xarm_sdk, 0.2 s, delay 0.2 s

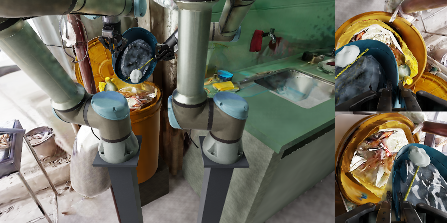R 462 77 206, 16 70 -70, -37 70 61, 10. L 404 276 259, 26 14 -96, -1 99 14, 11. Camera -565 2 576, 83 1 -56, 1 -100 0
right.set_servo_cartesian([462.4, 76.9, 206.3, 139.0, 21.8, -169.9])
right.set_gripper_position(101)
left.set_servo_cartesian([404.5, 275.7, 259.1, 171.7, 14.9, 178.6])
left.set_gripper_position(111)

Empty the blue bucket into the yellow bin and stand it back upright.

right.set_servo_cartesian([482.0, 87.0, 195.2, 132.2, 44.1, -171.7])
right.set_gripper_position(0)
left.set_servo_cartesian([398.5, 275.1, 254.2, 161.2, 36.0, 175.8])
left.set_gripper_position(0)
